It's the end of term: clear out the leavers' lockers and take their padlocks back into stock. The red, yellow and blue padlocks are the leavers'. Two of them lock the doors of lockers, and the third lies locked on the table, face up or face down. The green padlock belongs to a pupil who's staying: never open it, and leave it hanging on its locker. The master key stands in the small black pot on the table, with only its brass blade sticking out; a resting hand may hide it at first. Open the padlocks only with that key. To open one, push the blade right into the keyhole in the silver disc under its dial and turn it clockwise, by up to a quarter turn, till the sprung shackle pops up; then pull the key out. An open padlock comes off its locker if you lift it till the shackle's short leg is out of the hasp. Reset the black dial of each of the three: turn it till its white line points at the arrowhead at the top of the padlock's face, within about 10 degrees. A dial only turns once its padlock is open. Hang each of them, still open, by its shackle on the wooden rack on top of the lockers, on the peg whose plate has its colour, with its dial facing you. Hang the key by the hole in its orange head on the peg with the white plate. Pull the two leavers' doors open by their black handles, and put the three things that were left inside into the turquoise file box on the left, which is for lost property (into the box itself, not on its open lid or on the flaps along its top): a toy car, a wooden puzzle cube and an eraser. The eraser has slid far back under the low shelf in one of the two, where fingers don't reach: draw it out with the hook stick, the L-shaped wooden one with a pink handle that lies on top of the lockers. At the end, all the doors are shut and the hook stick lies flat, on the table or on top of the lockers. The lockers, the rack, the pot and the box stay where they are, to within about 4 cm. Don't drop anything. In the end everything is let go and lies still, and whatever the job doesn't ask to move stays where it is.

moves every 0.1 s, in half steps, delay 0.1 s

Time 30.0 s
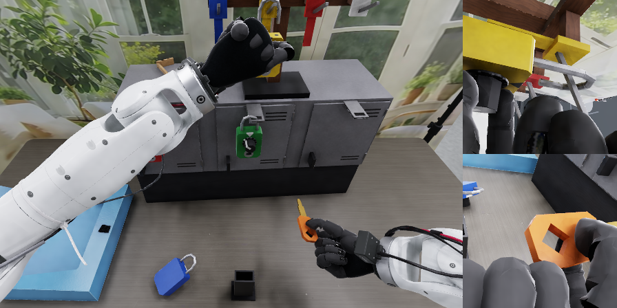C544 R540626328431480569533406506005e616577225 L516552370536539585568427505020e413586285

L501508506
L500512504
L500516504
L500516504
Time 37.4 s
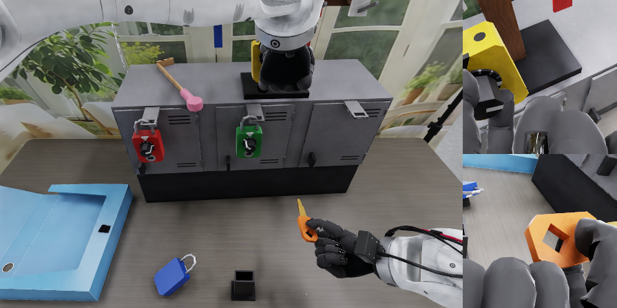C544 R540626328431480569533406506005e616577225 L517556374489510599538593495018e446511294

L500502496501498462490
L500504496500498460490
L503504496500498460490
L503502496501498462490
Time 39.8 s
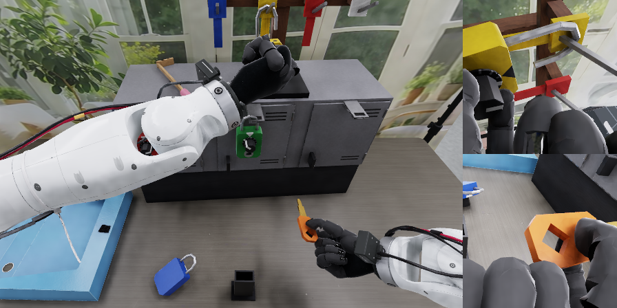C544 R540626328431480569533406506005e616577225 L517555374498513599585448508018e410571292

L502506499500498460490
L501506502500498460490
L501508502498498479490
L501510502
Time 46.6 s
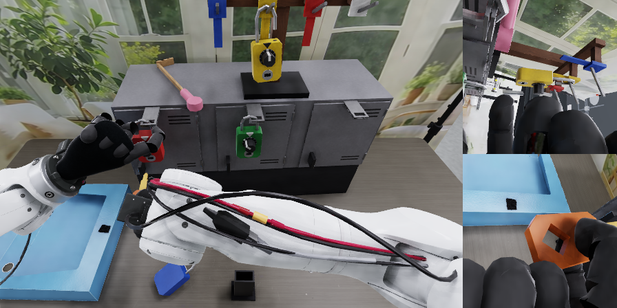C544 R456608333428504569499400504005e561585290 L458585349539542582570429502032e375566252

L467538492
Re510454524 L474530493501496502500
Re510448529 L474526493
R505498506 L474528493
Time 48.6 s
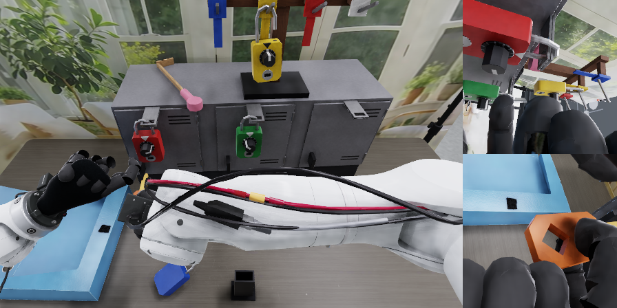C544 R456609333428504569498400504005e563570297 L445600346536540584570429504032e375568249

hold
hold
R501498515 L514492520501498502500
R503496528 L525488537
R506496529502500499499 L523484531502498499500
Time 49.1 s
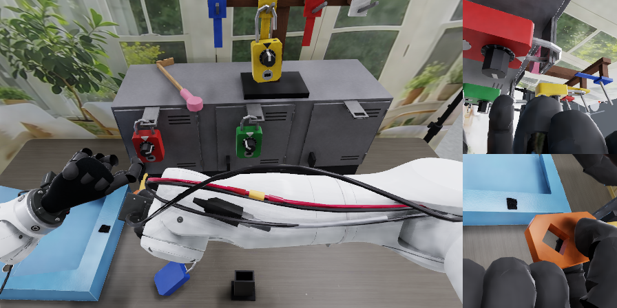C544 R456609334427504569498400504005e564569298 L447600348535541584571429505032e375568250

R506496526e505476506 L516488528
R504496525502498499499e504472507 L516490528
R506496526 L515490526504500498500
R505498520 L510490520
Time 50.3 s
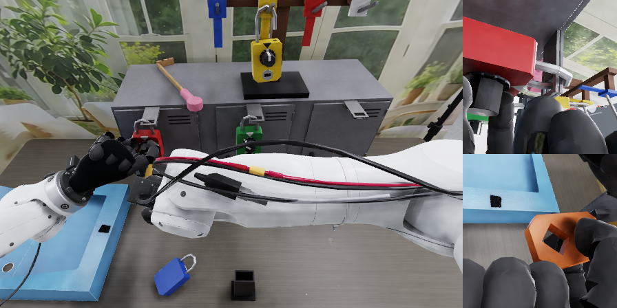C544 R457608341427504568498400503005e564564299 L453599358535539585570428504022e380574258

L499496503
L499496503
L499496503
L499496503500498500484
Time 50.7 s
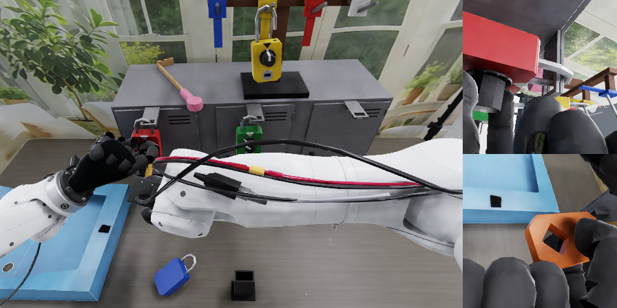C544 R457608341427504568498400503005e564563299 L454599358535539585570428504020e380574258

L498496501500498500484
L500496500500500500484
hold
hold
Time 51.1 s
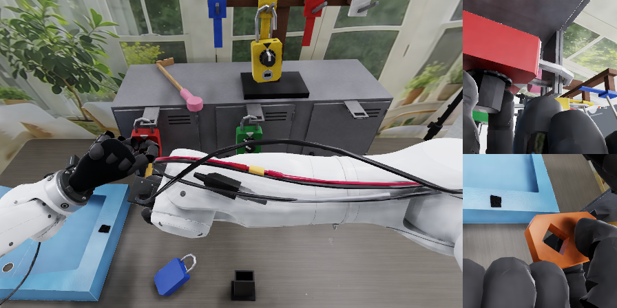C544 R457608341427504568498400503005e564563299 L454599358535539585570428505020e380574258

L500498500
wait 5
R496502506500498504499
R491502513503498510499
R492504520501498511499
R493506517501498511499
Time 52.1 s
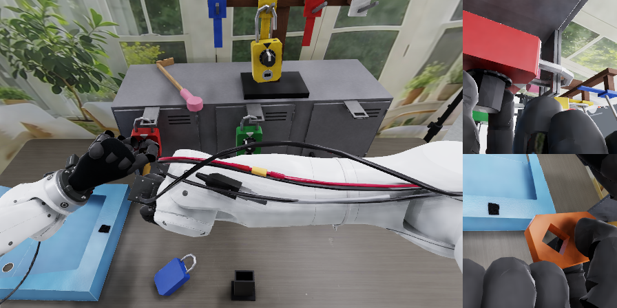C544 R456608343426500567502400502005e565564299 L454599358535540585570429505020e380574258

R497504513501500506499
R501502511
R500498513
R498498510
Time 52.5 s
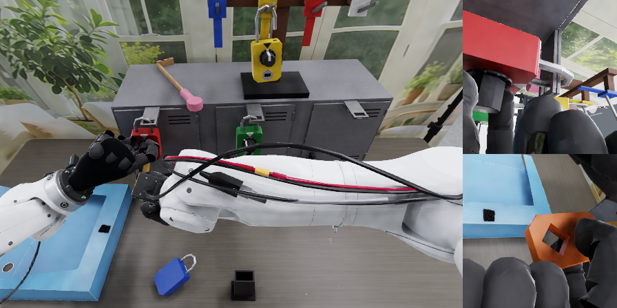C544 R455609345426497567506400502005e565566298 L454599358535540585570428505020e380574258

R498498510
R497498513
R499498512
R502498508
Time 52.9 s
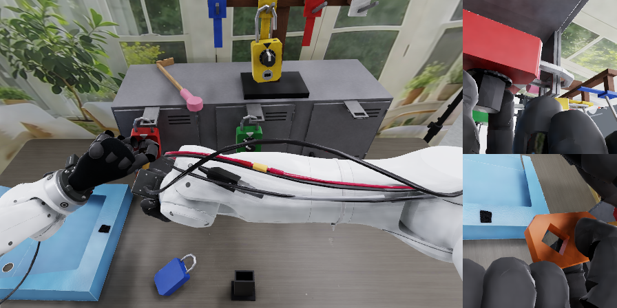C544 R455608347425497566506400502005e565566298 L453599358534540585570429505020e380574258

hold
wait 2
R499498507
R498498514
R498498519
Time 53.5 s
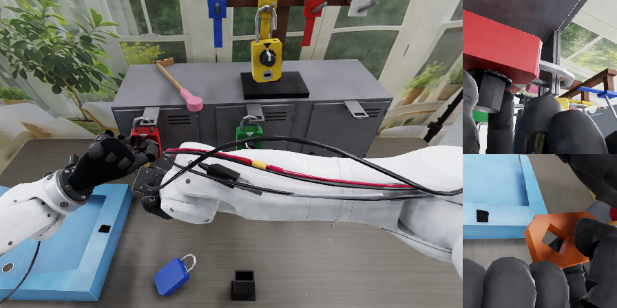C544 R455608349425497567506400502005e565566298 L453599358535540585570428505020e380574258

R498498519
R498500510499500516499
R500500504498500530499
R504504500496500536499
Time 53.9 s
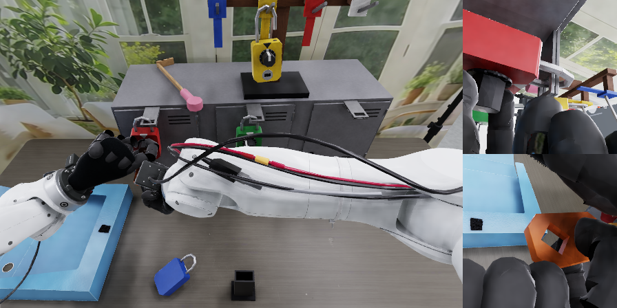C544 R454608351425491566514401502005e566567298 L453598358535539585570428505019e380574258

R504504500496500536499
R503504501498500535499
R503504501497500533499
R503504501495500534499
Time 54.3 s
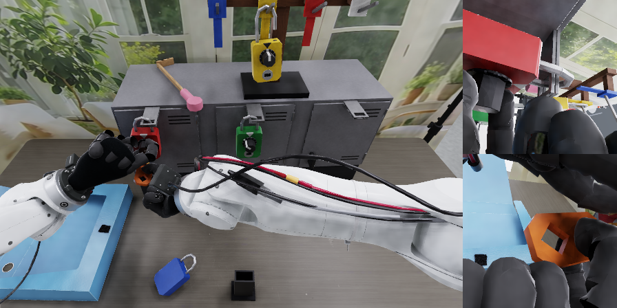C544 R454608351429474566539408505005e572576293 L453598358535539585570428505019e380574258

R503504501496500536499e515550468
R503504501496500536499e510550466
R503504501496500536499
R503504501496500536499
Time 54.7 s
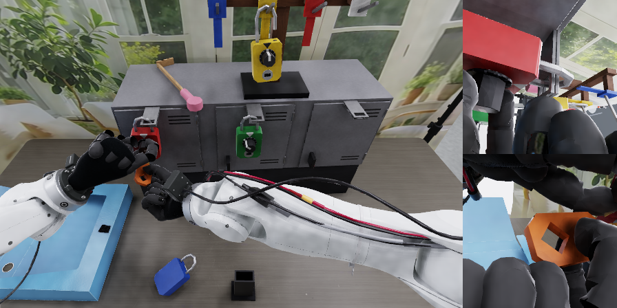C544 R454608351438458566561421507005e574584287 L454598358535539585570428505019e380574258

R503506501495500534499
R501506502495500534499
R501504502496500536499
R501506502496500536499
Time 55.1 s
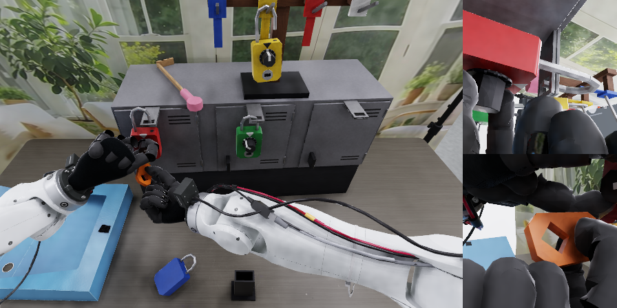C544 R454608351450445567579440510005e573591282 L453598358535539585570428505019e380574258

R501506502497500533499
R501506502498500519499
R501506502
R503504483
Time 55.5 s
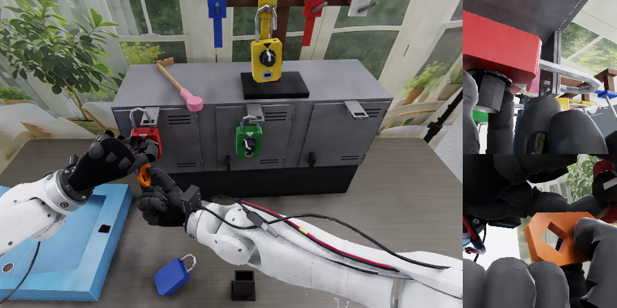C544 R453608351460437567589456511005e570596279 L453599358534540585570429505019e380574258

R505504466
R504504446500498496499
R503506440498498492499
R501502457e519510479
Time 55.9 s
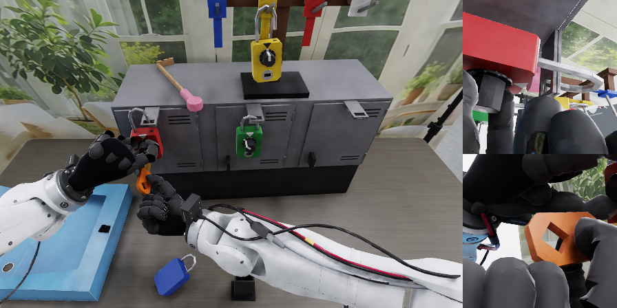C544 R455609345459438568588454511005e573597277 L454599358535540585570429505019e380574258

R501502466501500493499e515510481
R505502470503502492499
R504500469501500493499
R502502472499498494499
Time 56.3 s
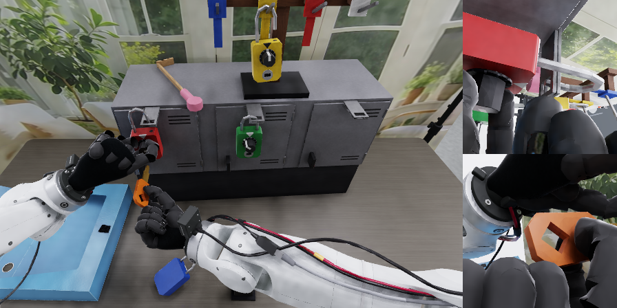C544 R455609338456440567585449510005e576598274 L454599358535540585570429505019e380574258

R502500477500498496499
R502502481502500495499
R502502481
R502502481500500496499
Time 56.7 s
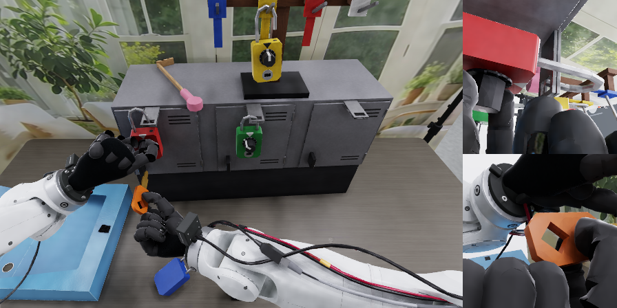C544 R455609334454442567584446510005e578597274 L453599358535540585570429505019e380574258

R502504481499500494499
R500502487
R501500493
hold
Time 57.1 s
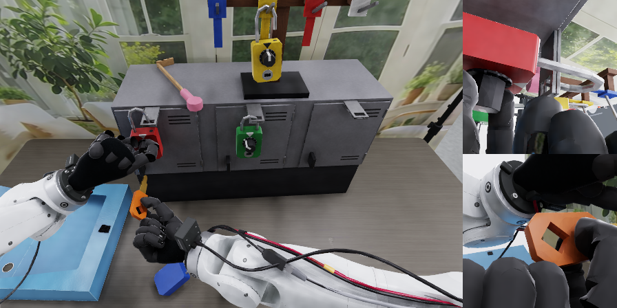C544 R456609332453443567582444511005e580597273 L453599358535540585570429505019e380574258

hold
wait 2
R521508498515500490499 L500492500
R543514501528500481499 L500484500
R555518503531500477499 L498478501
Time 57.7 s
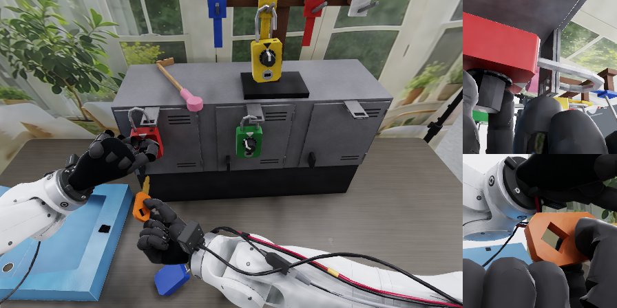C544 R458610331450441563579439506005e582596273 L454598358535540585570428505019e380573258

R553514502529500478499 L498476501
R553514502529500478499 L501484475
R552514501531500477499 L502492452
R555514501531500477499 L517496440
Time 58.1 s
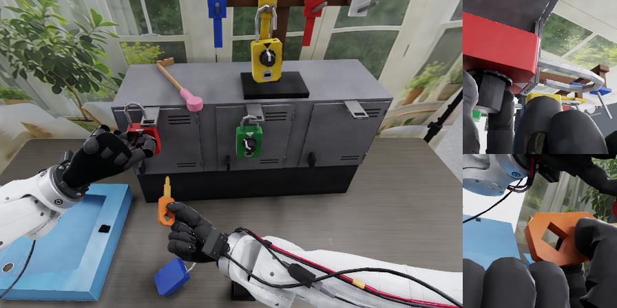C544 R469613332440437549568427491005e590590272 L453594356534539585569428505019e378571255

R555514501531498477499 L532494439
R546512501527498482499 L551484454499502503490
R539510502521500485499e523490484 L562478468
R537510502520500486499e520492483 L567470473499502503490
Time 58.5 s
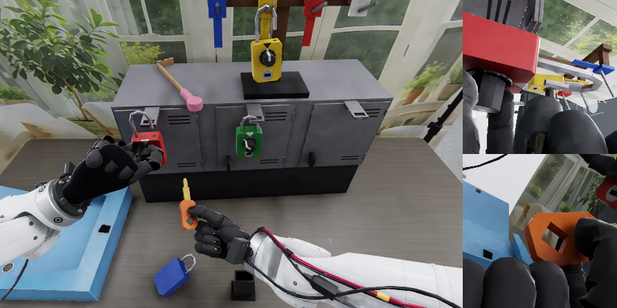C544 R479616332430438534557422475005e597586270 L460592346533540585570429506019e375567251

R521506503510502493499 L540480482
R521506501512500492499 L542480490
R529508499519498488499 L554478495498502501490
R538512503520500486499 L571468491
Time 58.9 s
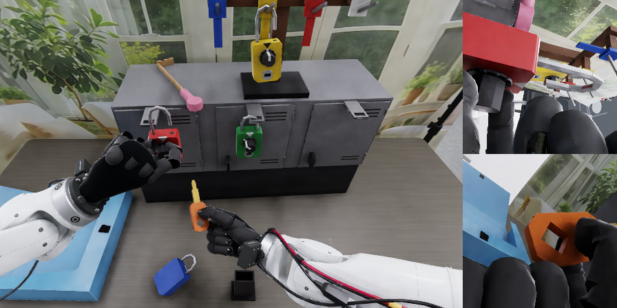C544 R485617332425440527551421466005e600584268 L470588344533542585571430507019e375567252

R521508503512502492499 L542478494
R521506503512502492499 L542478499
R530508501518500486499 L555476506499502503490
R538512503521500485499 L572466504
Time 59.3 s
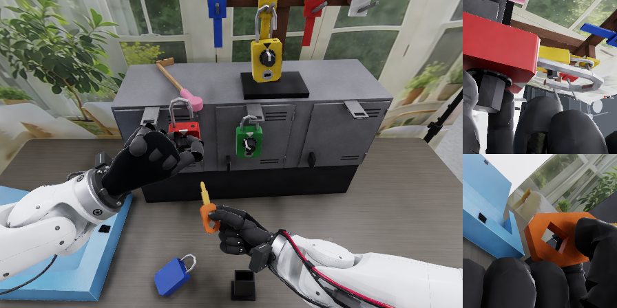C544 R490619332420443521545422457005e602582266 L481583344534543584571430507019e378570256

R523506502512500492499 L542476503e516522519
R523508502512500492499 L541478506501502497490e519524520
R530508501518500486499 L553478511
R538512503520500486499 L567468513
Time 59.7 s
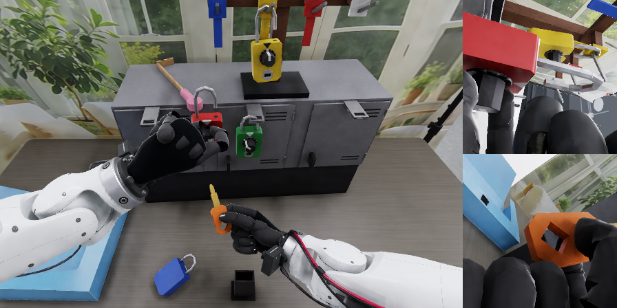C544 R496620332416448514538424448005e605580265 L491579345535543583571430507019e382574261

R521506503512500492499 L539478510
R521506503512500492499 L537480510
R530508501518500486499 L551478517498502501490
R540512504521502485499 L566468516
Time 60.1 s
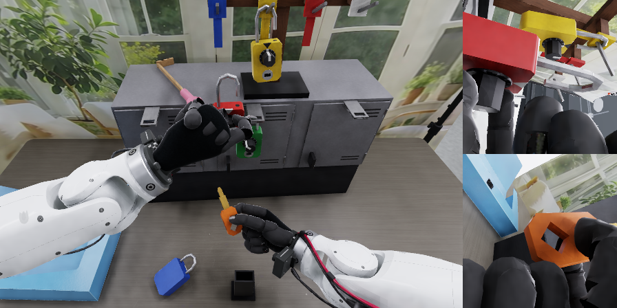C544 R501622332412453508533428439005e607578263 L501574347535543583571430507019e388577268

R524506503512500492499 L538480512
R521508503511500490499 L538480512
R528508502518500486499 L550478519
R538512503520502486499 L564468519
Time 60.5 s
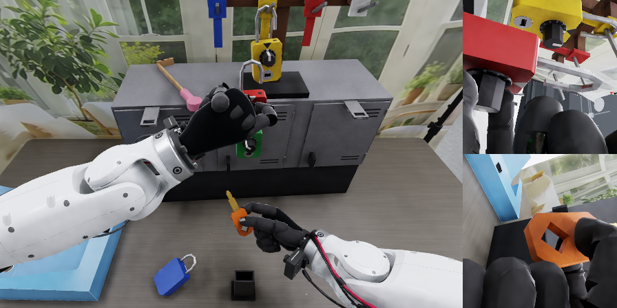C544 R506623332408461502527433431005e609576262 L511569350536544582570429507019e394579275

R524508503512500492499 L536482513
R524508503512500492499 L539480514
R530508501519500488499e508500485 L551478521
R539512502520502486499e511498481 L565466521
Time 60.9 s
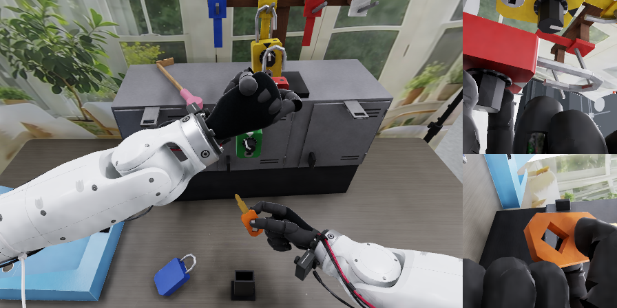C544 R512625332405468498522440423005e610575260 L521565354536544582570429507019e402580282

R524506503512502492499 L537482515
R522506504512502492499 L537482515e537504519
R530506502519500488499 L549478522e552502527
R540512504520500486499 L561464523
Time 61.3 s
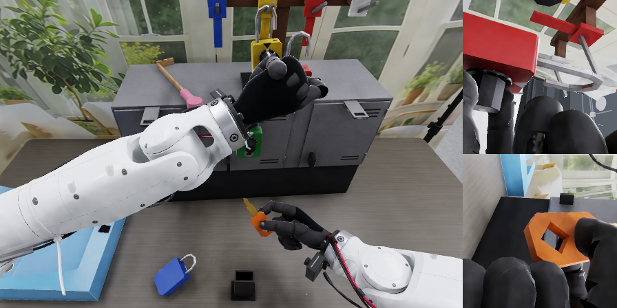C544 R517626332403476495518448417005e612574258 L531560357536544582571430506019e411580288

R524510503511500490499 L533476517
R530510502516502487499 L510490506
R545512500527500482499 L498500505
R553518502528502479499
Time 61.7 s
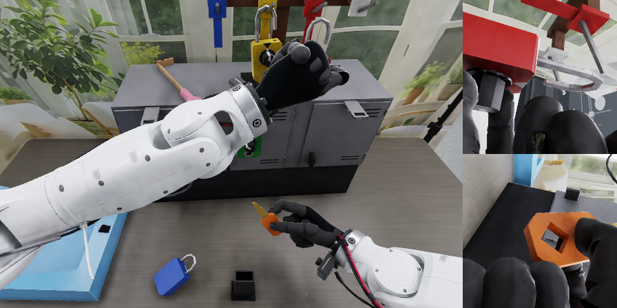C544 R523628332401486492513459410004e613573256 L537557359537544582570429506019e418579291

R545516504522502482499
R535512502518500486499
R521506503510500493499
R517506503508502494499
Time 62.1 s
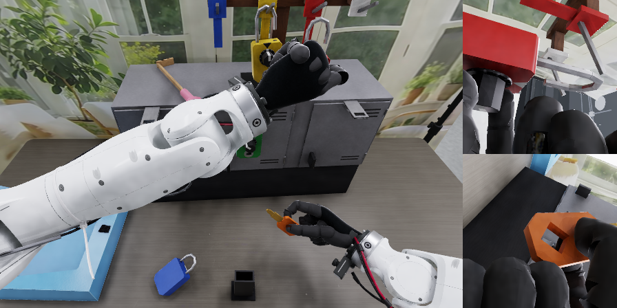C544 R531630333400499491509472405004e614572255 L537557359536543582571429506019e418579291

R516504501510500493499
R519504502508500494499
R517504503509502495499
R517504503509502495499
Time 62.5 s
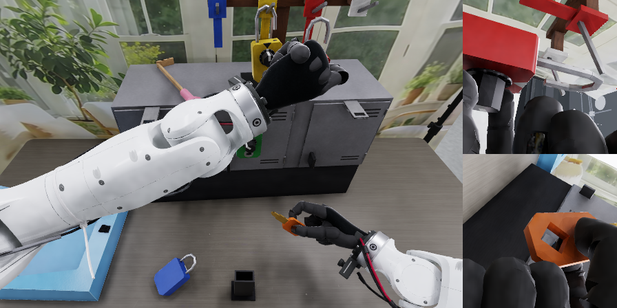C544 R534631333401504491508477403004e615571254 L537557359536543583571429506019e418579291

R516504501508500494499
R515502503508500494499
R511502504
R505500502
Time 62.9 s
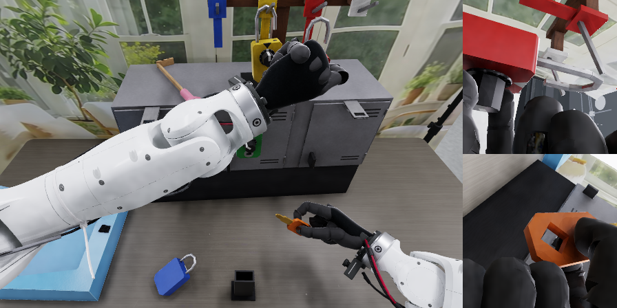C544 R537632333401508491507482402004e615571253 L537557359536543583571429506019e418579291

hold
hold
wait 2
L503480501
L506460504
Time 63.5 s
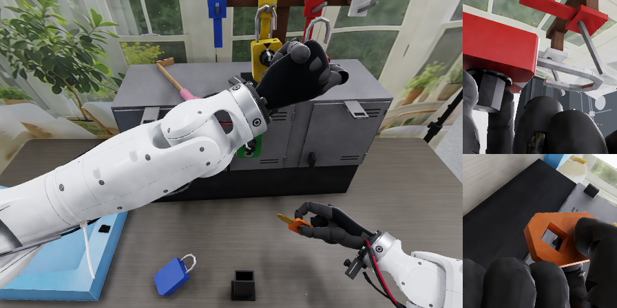C544 R537632333401509491507483402004e615571253 L537556359536544582571430506019e418578292

L507446505500500500490
L506446508
L501470524
L498496539
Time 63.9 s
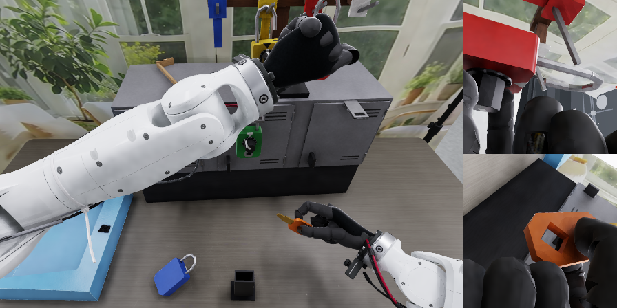C544 R537632333401509491507483402004e615571253 L538548361536544582572430505019e420575294

L494516546
L495518538
L495514525
L497514520
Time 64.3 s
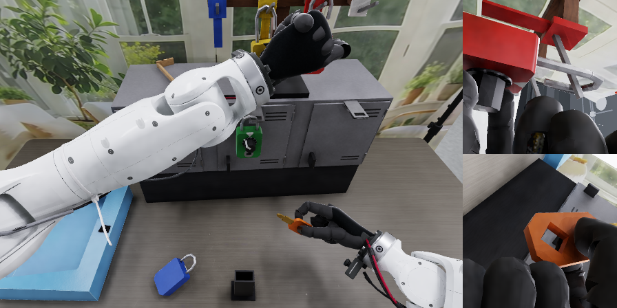C544 R537632333401509491507483402004e615571253 L538550368536544582571430506019e423574295

L500512518
L499514516
L498512514
L497508508
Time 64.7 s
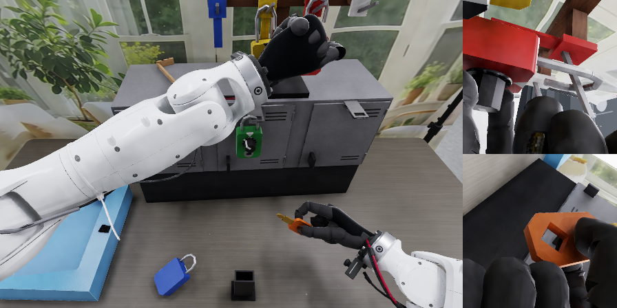C544 R537632333401509491507483402004e615571253 L538552371536544582571430506019e424574296

L500510504
L499514503
L500518504
L499514503
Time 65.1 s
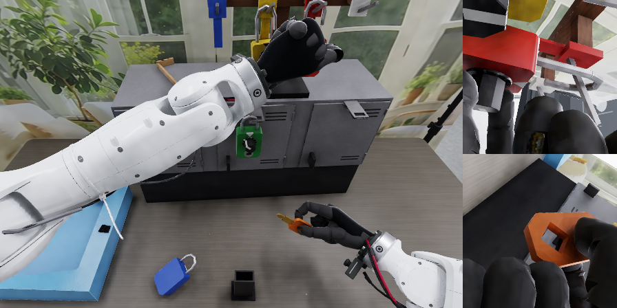C544 R537632333401509491507483402004e615571253 L538554372536544583571430506019e424575295

L499508503
L500504500
L500504500
hold
